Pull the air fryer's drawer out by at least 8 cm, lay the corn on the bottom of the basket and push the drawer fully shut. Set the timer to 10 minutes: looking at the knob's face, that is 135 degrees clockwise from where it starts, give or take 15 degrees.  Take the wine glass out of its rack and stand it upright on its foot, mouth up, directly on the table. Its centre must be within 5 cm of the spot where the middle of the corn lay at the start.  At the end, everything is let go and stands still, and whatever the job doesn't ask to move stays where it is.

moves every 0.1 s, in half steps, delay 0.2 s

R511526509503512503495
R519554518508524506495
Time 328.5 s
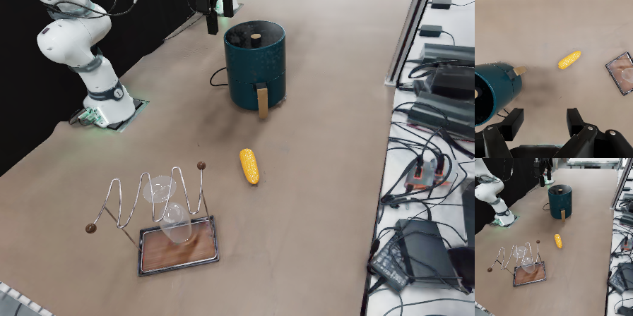C549 R487581423495600505459502409062e383518470

R523554516507520504500
R524548514506520503500
R519546520507526504500
R518546519507520504500
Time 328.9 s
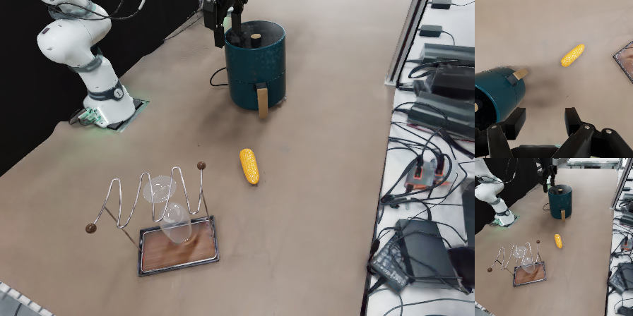C549 R491590426493599510446504416057e387520469

R524552514507520504500
R523550519507526504500
R519544518506520503500
R522550515504520504500
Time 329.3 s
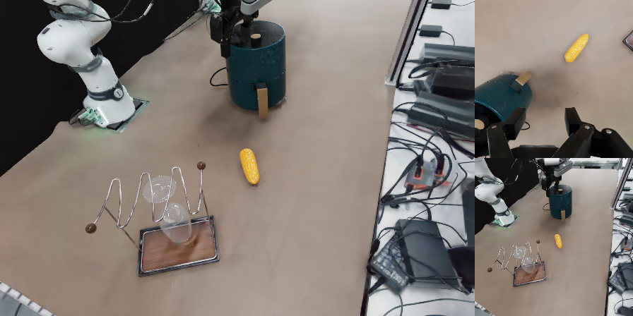C549 R494600430491598516432506427057e391521467

R522550521508526506500
R521546516507520504500
R522550515506520503500
R521548519507526504500
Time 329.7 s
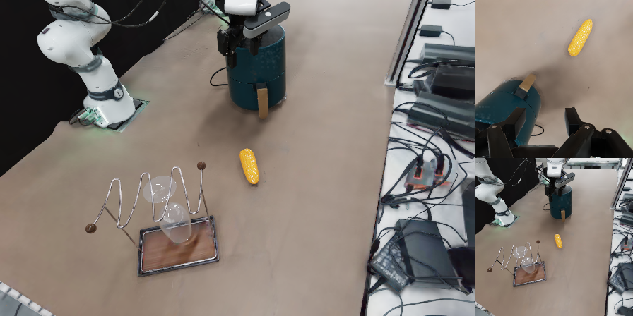C549 R499613433490597523420506440057e397524465

R519546518507520504500
R524552514507520504500
R525550518507526504500
R521544516506520503500
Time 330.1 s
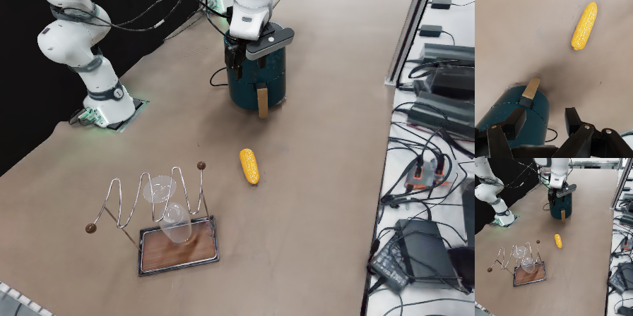C549 R503623437491595529411505455057e402527463

R521550516506520503500
R523550519508526506500
R519546515507520504500
R521550516504518504500
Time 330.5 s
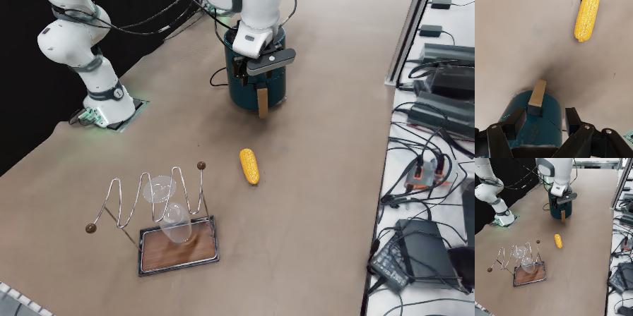C549 R506632440493593535405504469057e406529462

R522548523504522504500
R518544522506516503500
R512548524504512502500
R507540531504512502500
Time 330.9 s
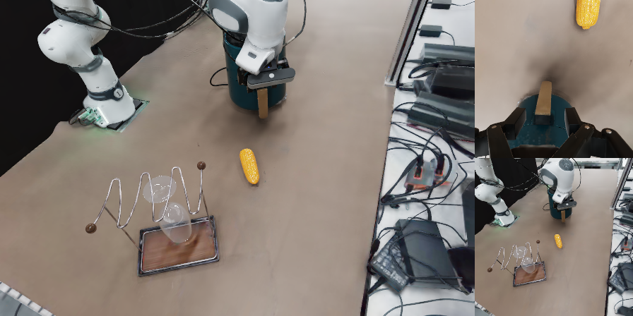C549 R510643444494592540401501484057e411533461

R506540536501510501500
R505534531
R501522524
R498516521
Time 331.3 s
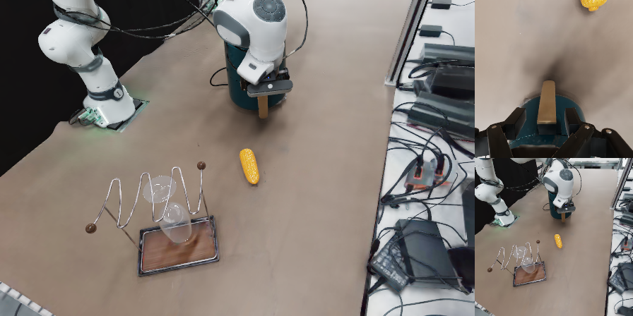C549 R511652451496591542400499491057e413534461

R499514517
R500510514
R501508513
R500510511
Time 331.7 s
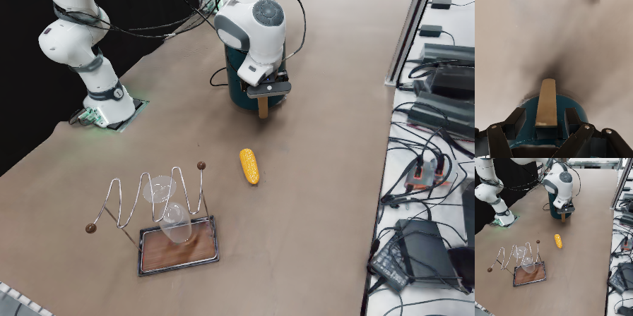C549 R511655455496591542400500491057e414535462

R500510511
R500510511
R501506510
R503502506
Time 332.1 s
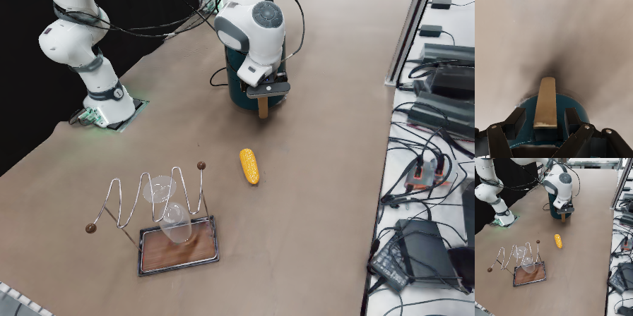C549 R511657457496591542400500491057e414535463

hold
hold
hold
R503500500500500500460
R500500500500500500460
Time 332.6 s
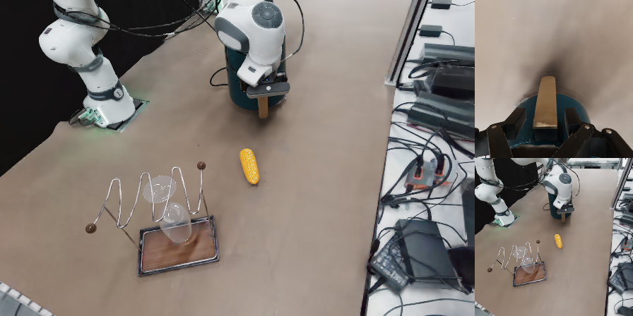C549 R511658458496591542400500491057e414535463

R500500500500500500460
R500500500500500500460
R500500500500500500460
R503500500501500499466
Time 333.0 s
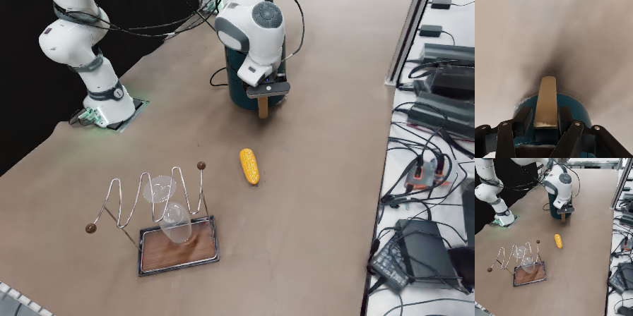C549 R511658458496591542400500491037e414535463

R505500470501500499466
R508500441501500499466
R508500441
R508500444
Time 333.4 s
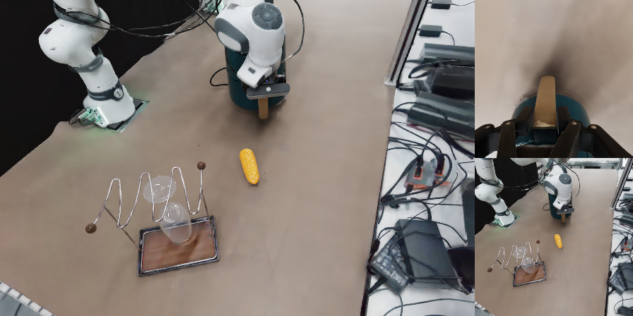C549 R511658453496590543400500491034e415536462

R505500444
R505500446
R505500441
R504500439
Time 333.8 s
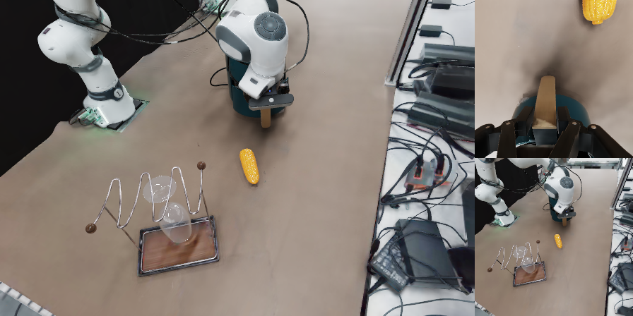C549 R512658441497590543400500491034e417539457

R503500448
R503500445
R502500452
R502500446
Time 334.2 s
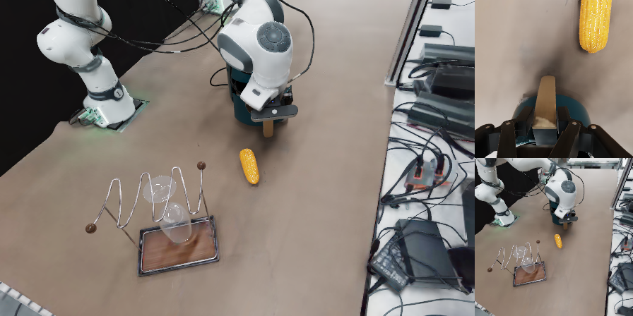C549 R513658431497590543400500492034e420543453

R500500465
R498500474
R498500477
R498500469
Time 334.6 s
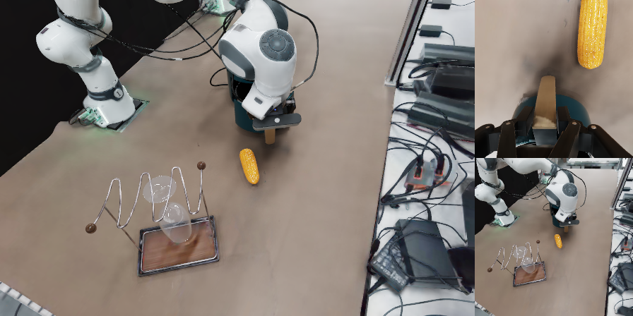C549 R514658424497590543400500492034e421546450

R498500472
R497500479
R496500481
R496500481
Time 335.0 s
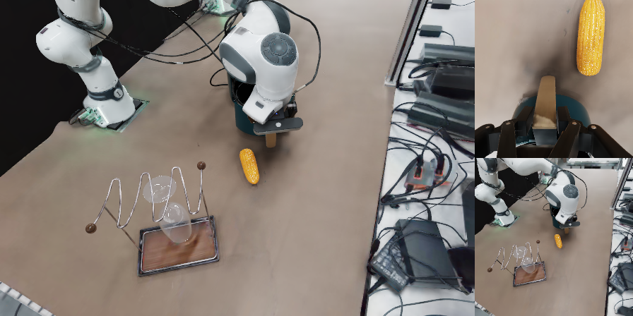C549 R515658420497590543400500492034e422548448

R497500479
R496500481
R495500488
R495500494
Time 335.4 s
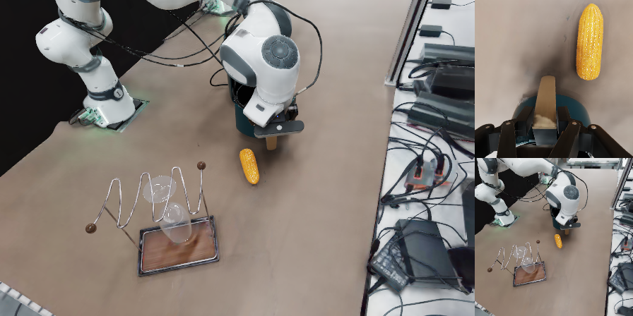C549 R515658417497590543400500492034e422549447

R494500497
R494500497
R494500497
R494500497
R494500497
R494500497
R494500497
R496500498
hold
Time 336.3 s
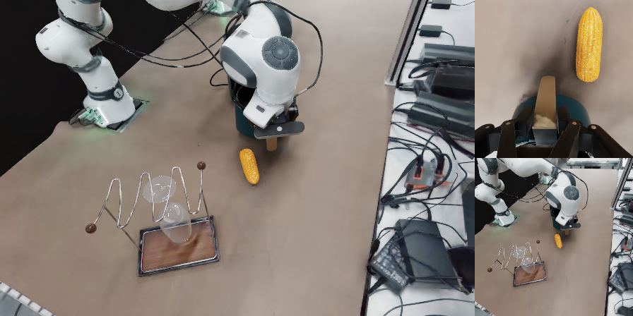C549 R515658416497590543400500491034e422550447

hold
hold
R497500500499500501528
R499500501500500500528
R499500501500500500528
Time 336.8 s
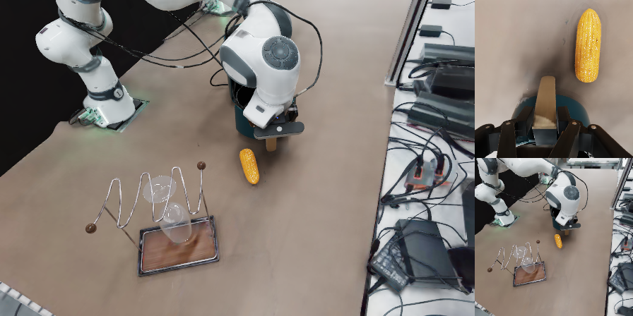C549 R515658416496590542400500491034e422550447

R504498502500502497523
R507500475497500497516
R502504443496500498509
R498508431
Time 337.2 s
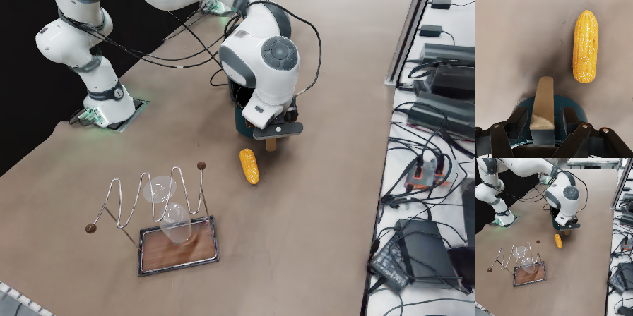C549 R514658415496591542400500491057e422550446

R479516445490496498500
R463522460480490496500
R456522473477492496500
R472512485487496498500
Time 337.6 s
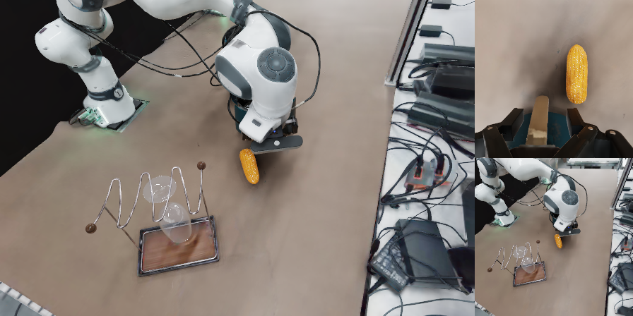C549 R509661402496594534401500487062e422551444

R479512484490496498500
R482514484490496498500
R477514484490498498500
R481510488492498497500
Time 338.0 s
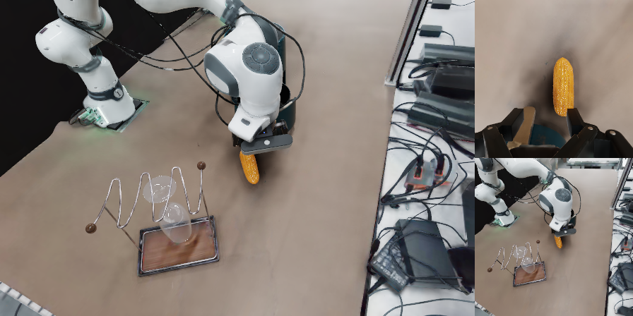C549 R503664398496597526401500484062e419546447

R488506490493496498500
R489506494494498500500
R490506493494498500500
R490506490493498498500
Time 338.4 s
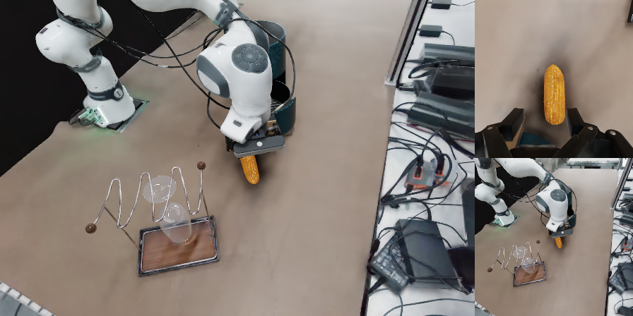C549 R500665396496598522402500482062e417543448

R490506493494498497500
R492504494
R497502497
hold
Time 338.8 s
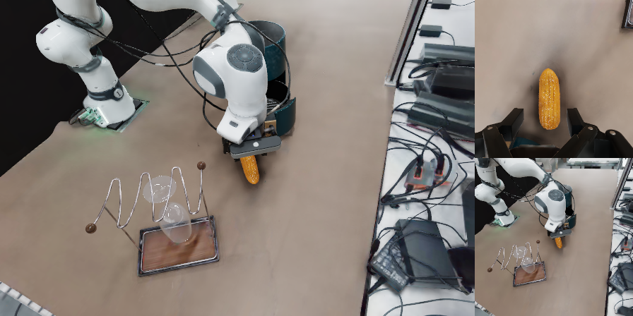C549 R498666394496598518402500481062e416542449

R504500502
R504500502
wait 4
R500524500
R500544500
R500552497
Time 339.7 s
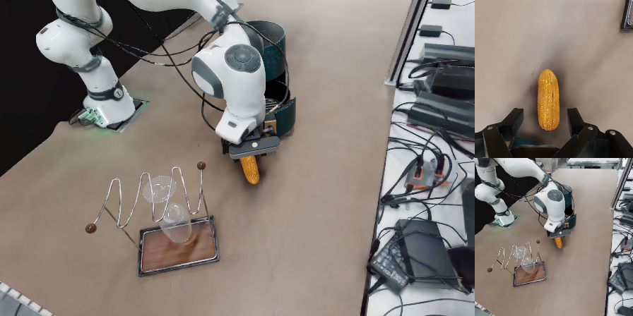C549 R497667394497598518402500481062e416542449

R503528497
R501514499500500500500
R501516499
R500524500
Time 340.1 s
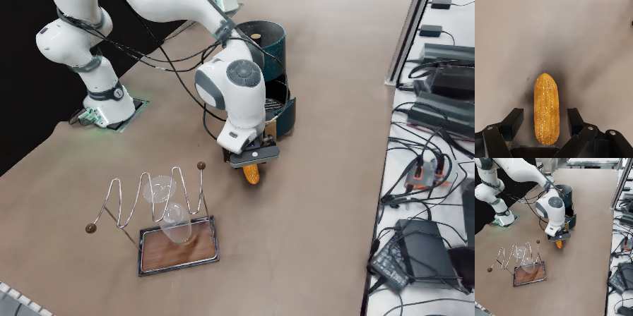C549 R497674394497598518402500481062e419545447

R503522497
R501514499
R501512499
R501516499
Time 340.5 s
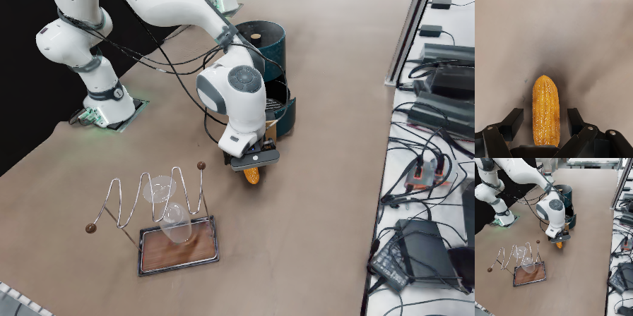C549 R497679394496598517402500481062e420547447

R501518499
R501510499
R503502497
hold
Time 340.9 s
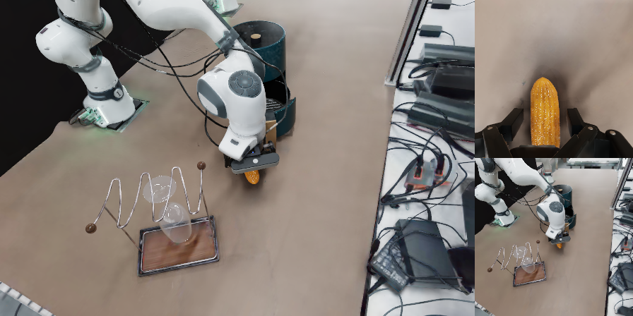C549 R497681394496598517402500481062e421548446

hold
hold
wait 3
R500500500500498500460
R500500500500498500460
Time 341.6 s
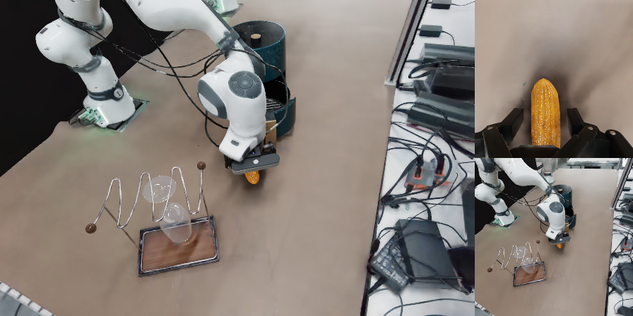C549 R497681394497598518402500481062e421548446

R500500500499500501460
R500500500499500501460
R499500499500500500460
R499502501500500500460
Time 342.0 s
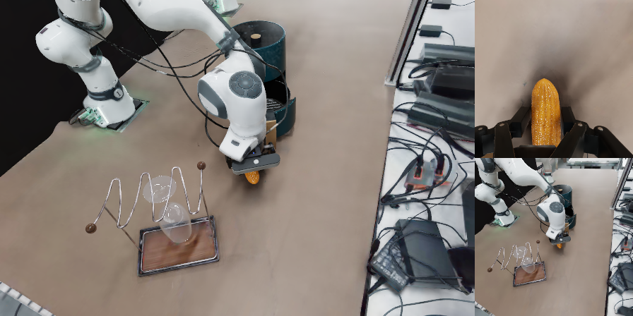C549 R497681394497598517402500480043e421548446

R499502501500500500460
R499502501500500500460
R499502501500500500460
hold
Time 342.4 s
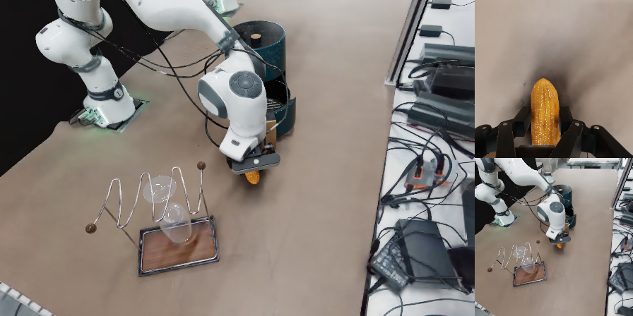C549 R497681394497598517402500480039e420547447

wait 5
R499500501
hold
R501458507
R502414511
R508374520
R508372526
R506394530499498501490
R509400530499496501490
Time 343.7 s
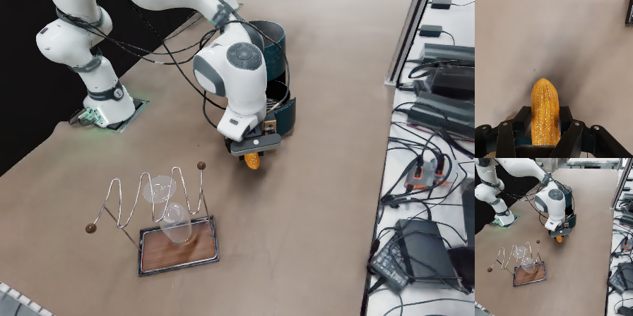C549 R498664398497598518402500480039e415540450

R510416537499490501490
R513432543500482500490
R518462552500476500490
R518472554500472500490
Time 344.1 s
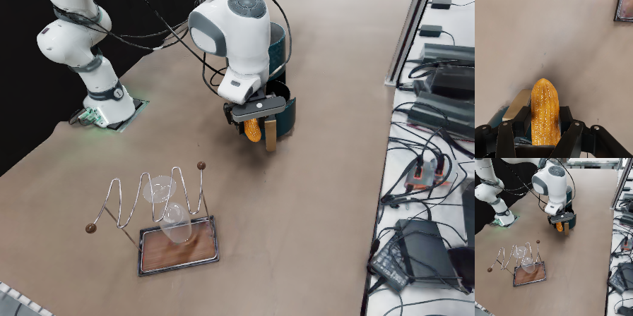C549 R501644407495598517404500472039e410533457

R519482559500466500490
R519488562499464499490
R519494562499464499490
R519496562499464499490
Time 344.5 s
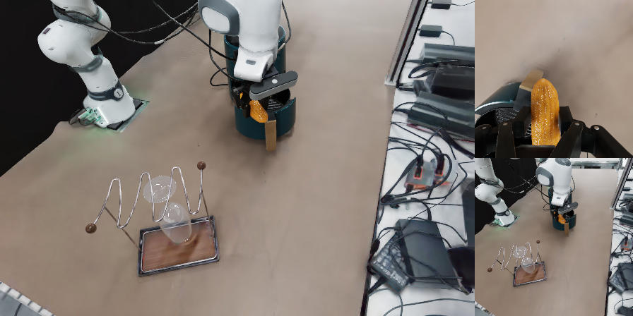C549 R505642420491598516414500449039e409532460

R512492533500480500490
R512494533499480501490
R517494544500468500490
R518494540499478499490
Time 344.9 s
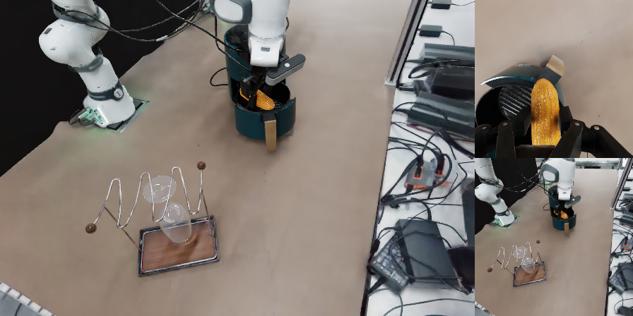C549 R507642430488598514425500434039e410532463

R514494533499482499490
R511494523500478500490
R516494540500478500490
R512494522499488501490
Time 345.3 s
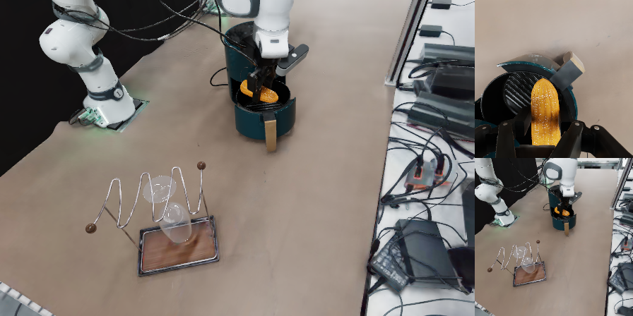C549 R510643439486598511439501421039e411532465

R508494509499490499490
R507494510500488500490
R511494520500490500490
R509494513500492500490
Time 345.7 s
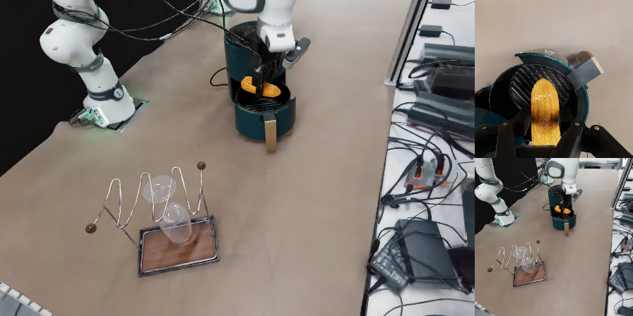C549 R511643444485598510448500414039e412532466

R508492509499492499490
R507492507499492499490
R508492512499494499490
R507492510500494500490
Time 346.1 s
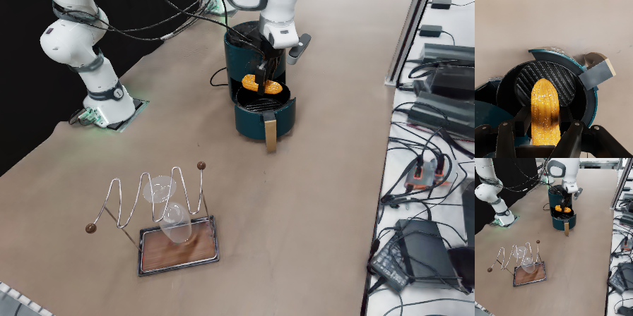C549 R512643448484598509454500411039e413533467

R506492503
R504492499
R504492496
R503492494
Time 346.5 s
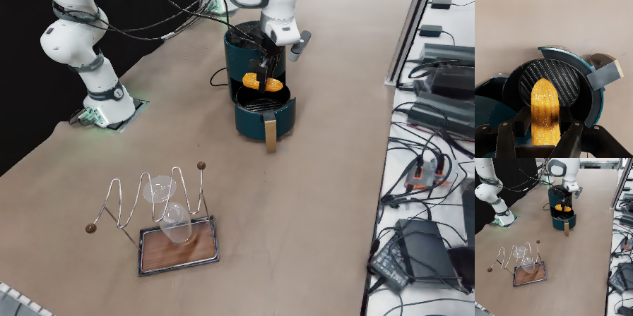C549 R513643450484598508458501409039e413533468

R503492494
R504492496
R503496497
hold
hold
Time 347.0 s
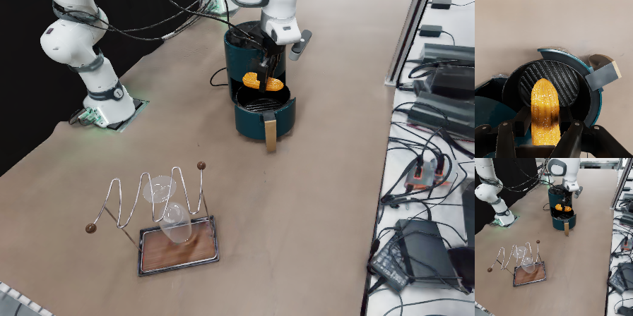C549 R513642450484598508458500409039e413533468

hold
hold
hold
hold
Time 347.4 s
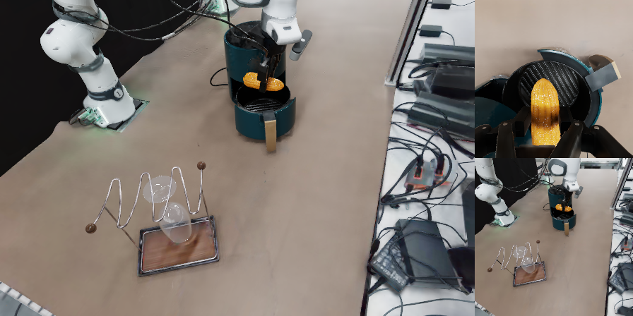C549 R514642450484598508458500409039e414533468

R499528501
R499556501
R503576500
R504570499
R501534499
R501530499
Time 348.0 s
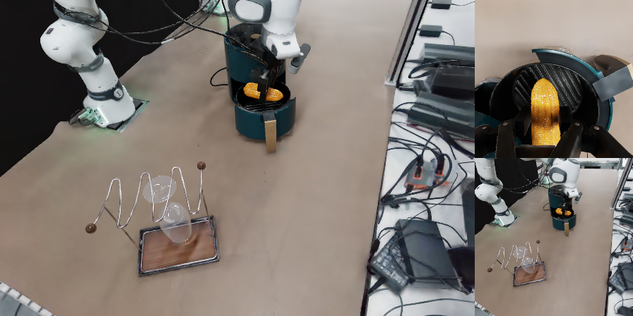C549 R513654450483598508457500410039e417535467

R501534499
R501544499
R503528500
R503514500
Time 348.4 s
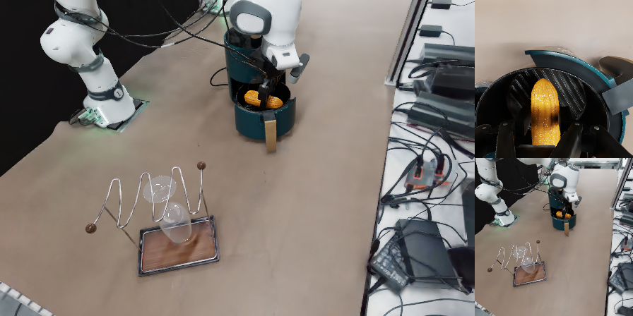C549 R513663450483598508457500410039e419538466

R500514500
R500522500
R503520500
R503514500
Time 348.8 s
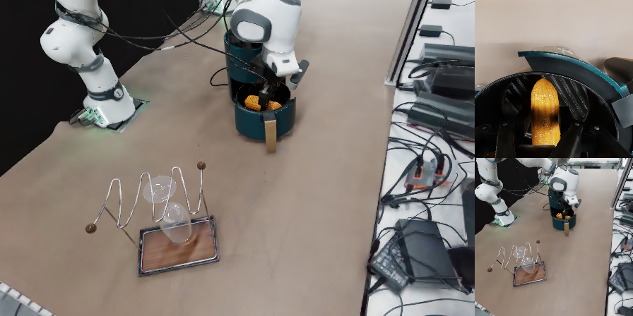C549 R513667450484598508457500410039e421540466

R501512499
R501516499
R501516499
R501508499
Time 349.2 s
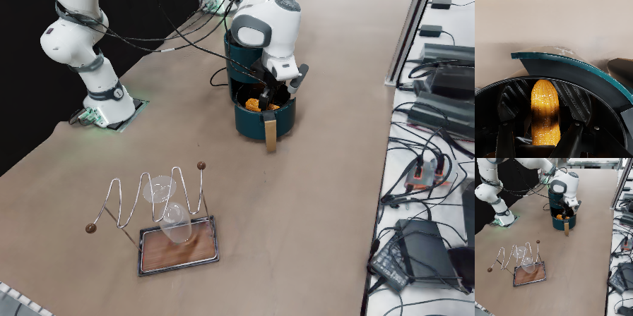C549 R513669450484598508457500410039e422541466

hold
hold
hold
hold
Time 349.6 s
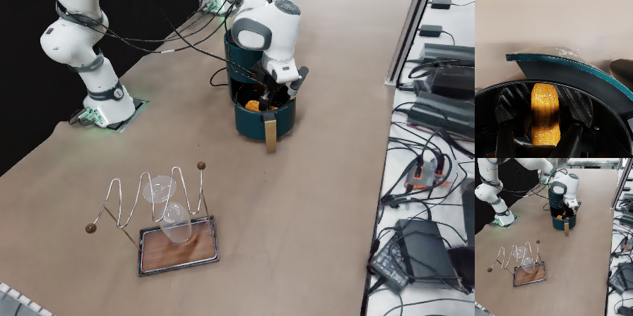C549 R513671450484598508457500410039e423541465

R500500500500500500514
R500500500500500500513
R499500501500500500513
R500500500500500500509
R500454500
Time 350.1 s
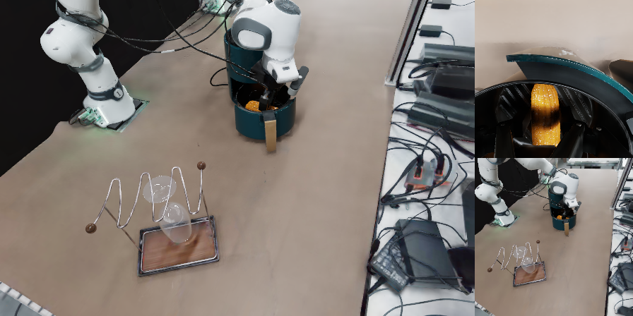C549 R513670450484598508458500409050e422541466

R500408500
R497376500
R496388498500498500500
R501440469499490499500
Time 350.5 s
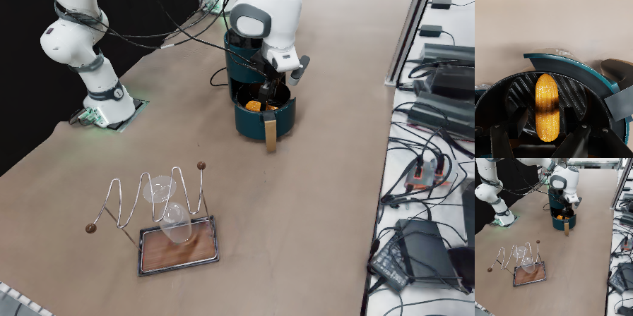C549 R514654450485599508458500409052e418537466

R502472441499484496500
R501492442500488497500
R505496446502486496500
R506500445499482496500
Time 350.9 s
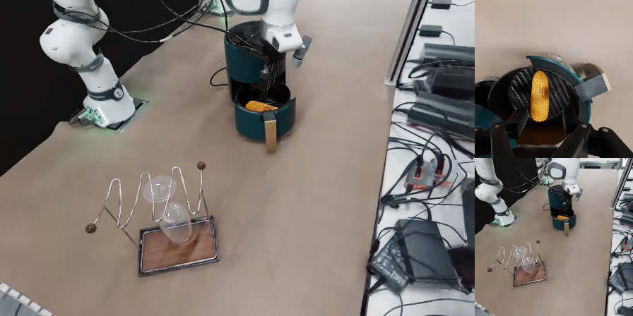C549 R514645442486599506465501406052e414533466

R505502427497482494500
R505504452499488496500
R506500459500488494500
R507500449500484494500
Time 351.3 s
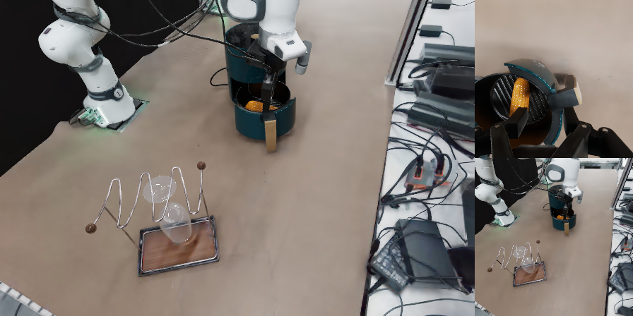C549 R514645428490599503477501403052e414534462

R504502422500482494500
R505504449500488497500
R509504459499488496500
R509500451497482494500
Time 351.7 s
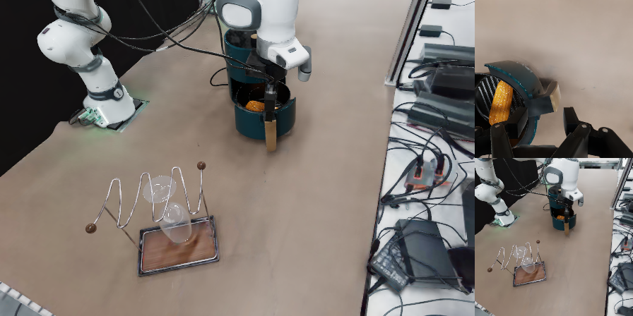C549 R515645416493600503487502401052e414536458

R504500425499482493500
R502504449500490497500
R507510461500488497500
R510516455500482494500
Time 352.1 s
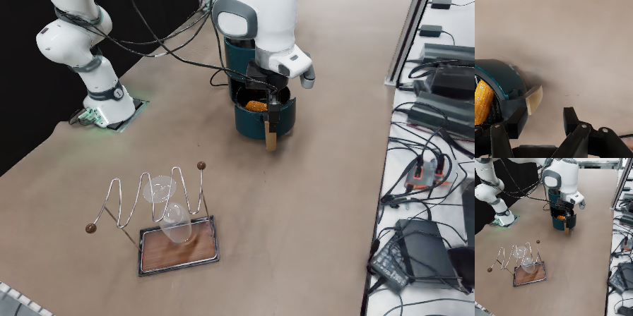C549 R515645405497600501498501400052e414537455

R506516442500486494500
R501542466501494499500
R507560496
R507562502499498499500
